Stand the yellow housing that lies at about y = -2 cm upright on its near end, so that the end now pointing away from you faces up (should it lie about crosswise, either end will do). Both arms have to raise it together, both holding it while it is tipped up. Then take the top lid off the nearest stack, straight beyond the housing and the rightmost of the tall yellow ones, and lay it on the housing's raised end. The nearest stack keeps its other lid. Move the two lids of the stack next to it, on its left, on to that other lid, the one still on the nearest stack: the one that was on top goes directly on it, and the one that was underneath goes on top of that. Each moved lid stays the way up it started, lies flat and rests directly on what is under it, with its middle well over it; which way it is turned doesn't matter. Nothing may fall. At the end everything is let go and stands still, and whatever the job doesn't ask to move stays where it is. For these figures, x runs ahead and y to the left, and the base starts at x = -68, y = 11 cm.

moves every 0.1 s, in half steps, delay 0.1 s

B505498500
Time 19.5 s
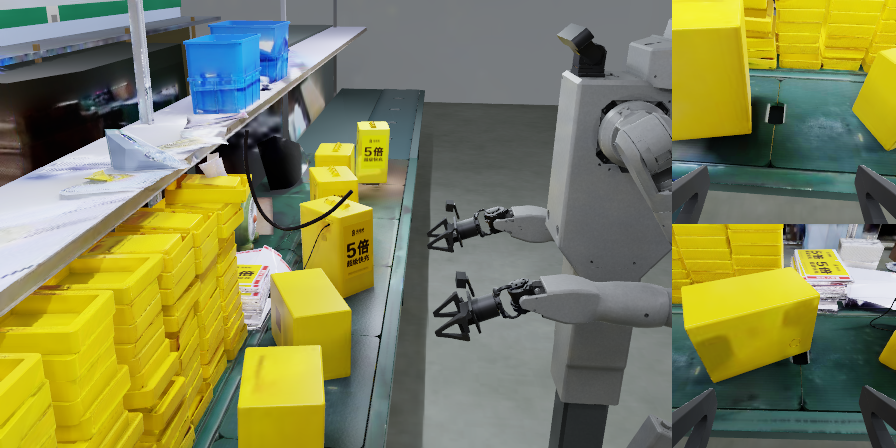C520 R568695744407535510510500599089e725685720 L556700618409539510510498600089e714684609 E500542

R502504500 B509496500
R502506500 B514494500
R502504500 B517493500
B518492500
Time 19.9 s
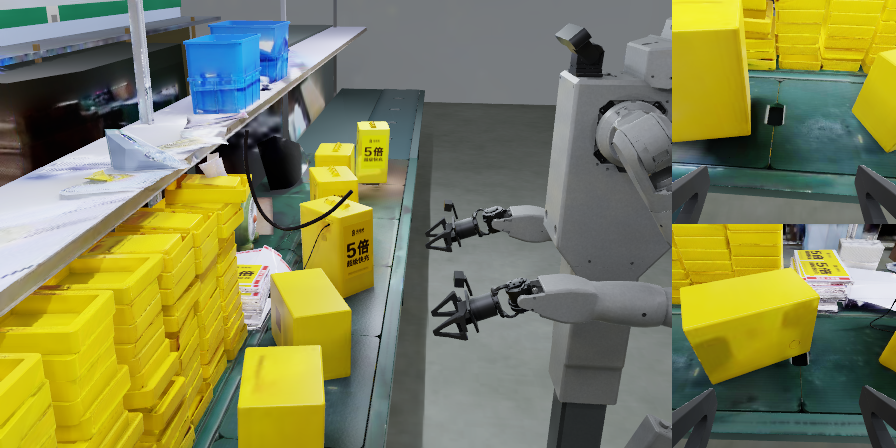C520 R566695745407535510510500599089e723685721 L554700619409539510510498600089e712684610 E500542

B519492500
B518492500
B518492500
B518492500
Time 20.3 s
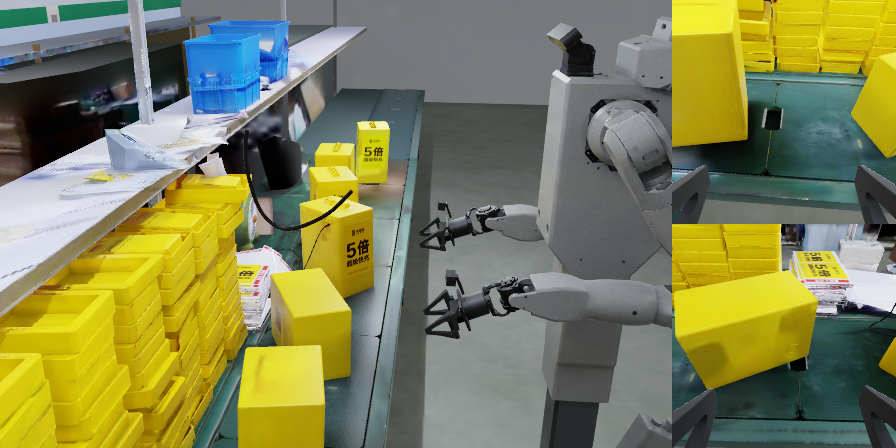C520 R561695747407535510510500599089e719685723 L549700621409540510510498600089e708684612 E500542

B518492500
B519492500
B519492500
B519492500
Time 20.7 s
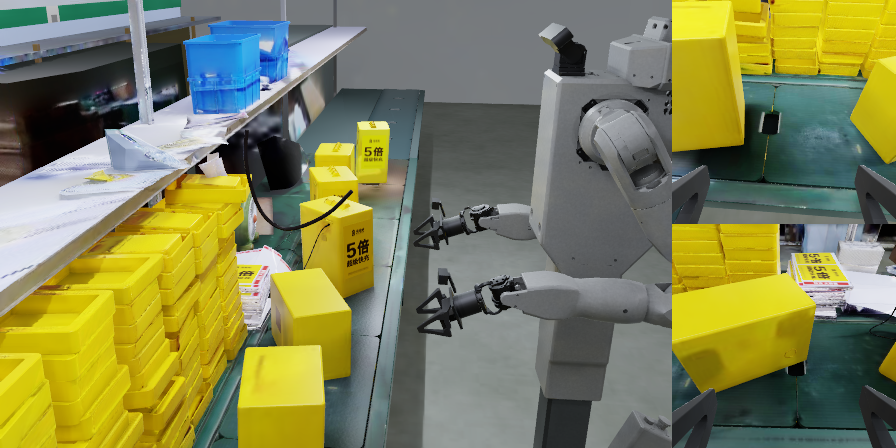C520 R557695749407535510510500599089e714685725 L545700624409540510510498600089e703684614 E500542

B518492500
B518492500
B518492500
B518492500
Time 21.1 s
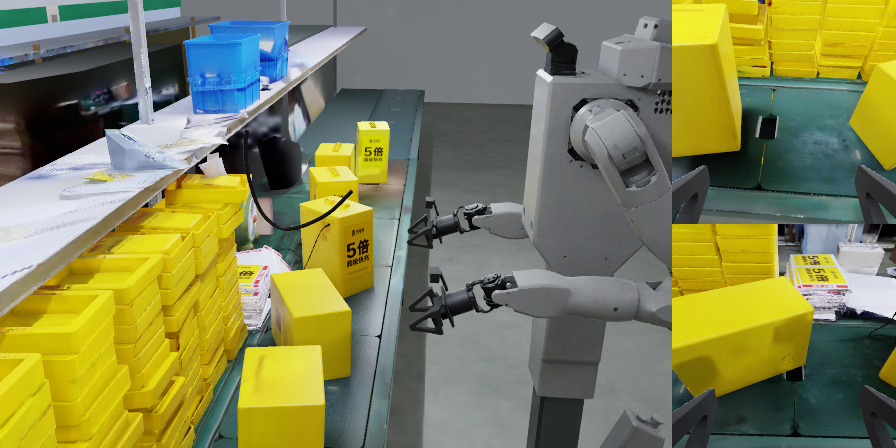C520 R553695752407535510510500599089e710685728 L541700626409540510510498600089e699684617 E500542

B518492500
B518492500
B519492500
B519492500
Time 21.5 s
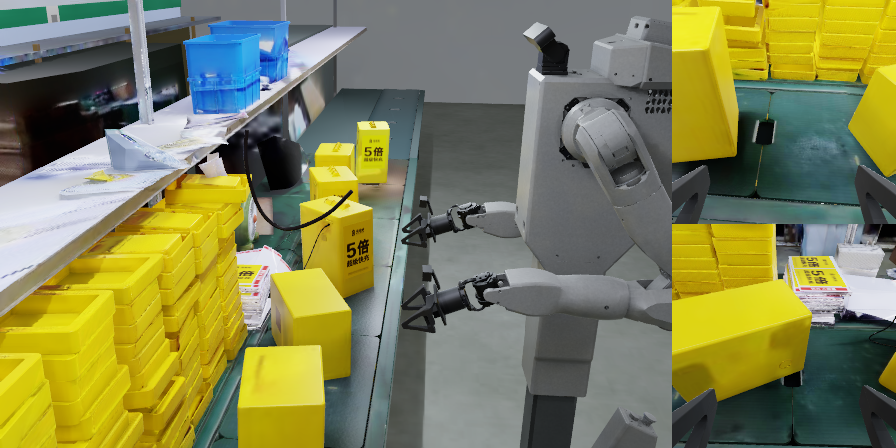C520 R548695754407535510510500599089e705685730 L536700628409540510510498600089e694684619 E500542

B519492500
B519491500
B518491500
B518491500
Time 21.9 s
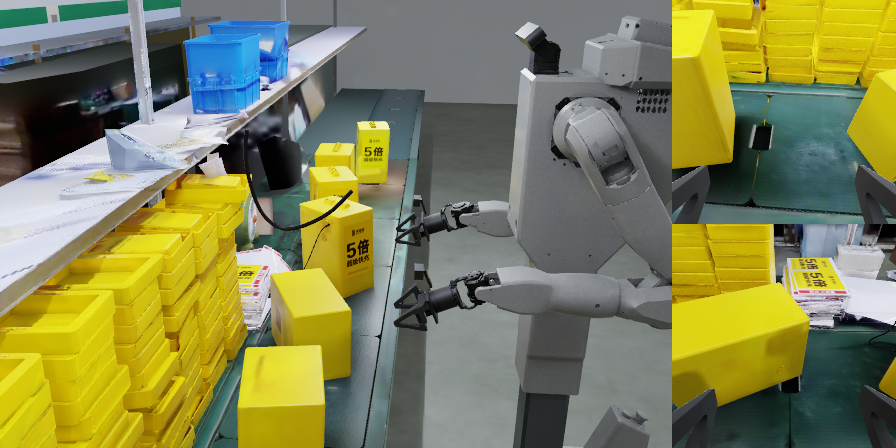C520 R544695756407535510510500599089e701685732 L532700631409540510510498600089e690684621 E500542

B518492500
B518492500
B518492500
B518492500
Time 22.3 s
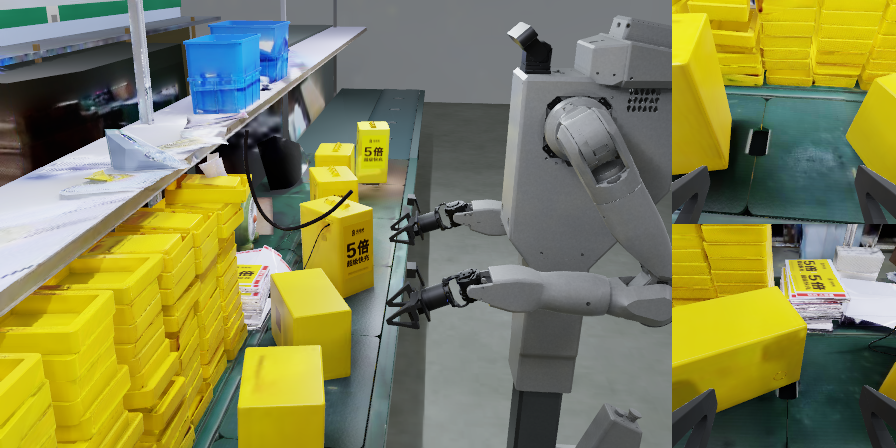C520 R539695759407535510510500599089e696685735 L527700633409540510510498600089e686684624 E500542

B518492500
B519492500
B519492500
B519492500
